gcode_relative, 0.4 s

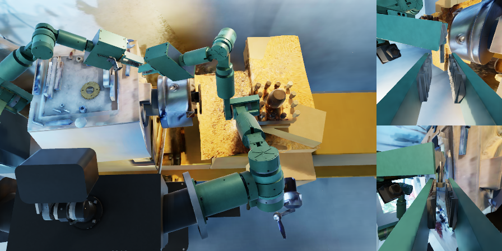R 421 -85 453, 15 81 -57, -6 -57 -82, 10. L 453 -68 455, 0 -82 -57, 1 57 -82, 20. Camera -82 -213 1308, 33 -2 -94, -3 -100 1

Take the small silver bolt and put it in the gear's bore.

T1 G91 G1 X1.0 Y-0.5 Z0.7 A0.1 B-0.2 C0.0 S0.0
T2 G91 G1 X0.6 Y-0.1 Z-1.4 A-0.1 B0.0 C0.2 S0.0
